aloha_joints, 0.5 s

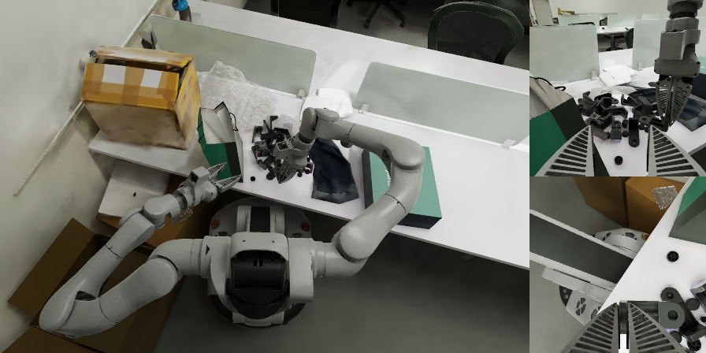R joints 14 -49 -110 -106 34 -30 66, 429 -86 113, -20 27 -94, 94 32 -11, 9. L joints 146 54 -45 -157 -62 31 -6, 387 115 235, 68 -60 -42, -66 -75 0, 64. Camera -199 -8 1294, 47 0 -88, 2 -100 2
[2.555, 0.944, -0.784, -2.745, -1.076, 0.547, -0.103, 0.54, 0.241, -0.854, -1.918, -1.843, 0.591, -0.519, 1.157, 0.07]

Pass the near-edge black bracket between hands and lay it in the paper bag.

[2.494, 1.063, -0.714, -2.752, -1.154, 0.538, 0.043, 0.55, 0.269, -0.788, -1.822, -1.779, 0.895, -0.886, 1.054, 0.00]
